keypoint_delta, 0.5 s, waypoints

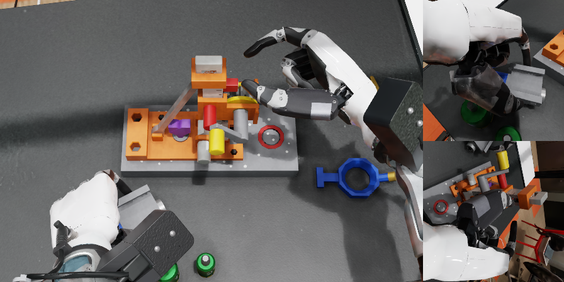R 41 576 328, -98 16 10, 9 -3 99, 30, tips 11 82 183, 0 127 183, -11 82 116, -28 85 117, -46 87 119. L -91 720 209, 39 90 22, 49 0 -87, 51, tips 6 -68 187, -4 -137 182, -16 -83 118, -33 -83 117, -51 -87 118. Camera 769, 0 92 39, 100 0 0

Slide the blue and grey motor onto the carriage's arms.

R500500500499500494500500506t500500500i500500500 L500465499475499544523499457
